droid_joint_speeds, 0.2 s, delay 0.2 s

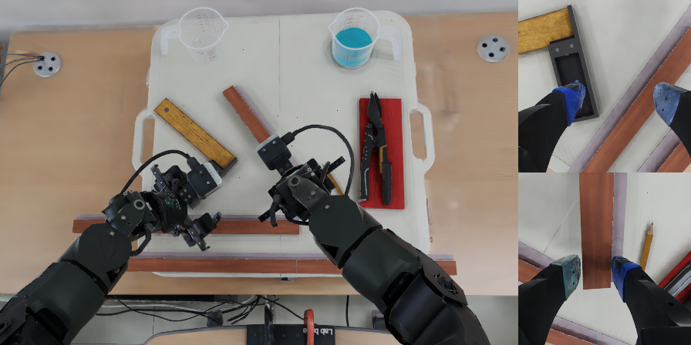R joints 40 1 -60 46 27 -8 -58, 340 -19 56, 28 1 -96, 57 -81 16, 25. L joints -31 -40 60 62 -34 -27 21, 315 147 63, 32 -40 -86, -83 -56 -4, 58. Camera 134 -7 887, 27 7 -96, 1 -100 -7

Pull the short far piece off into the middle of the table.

[0.06, -0.22, 0.00, -0.58, 0.01, 0.13, 0.37, 1.00, -0.06, 0.17, -0.10, -0.43, -0.14, -0.02, -0.11, 0.38]
